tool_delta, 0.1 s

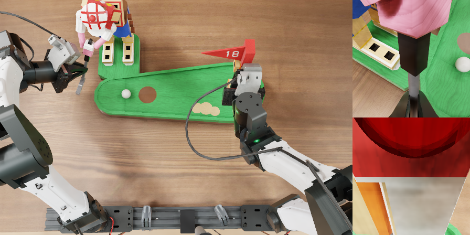R 167 755 351, 2 28 96, 100 -1 -2, 19. L -272 778 374, 68 64 37, 52 -5 -85, 8. Camera 907, -1 96 28, 100 1 0

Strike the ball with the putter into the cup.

R495501499500498499483 L494490497499497510495
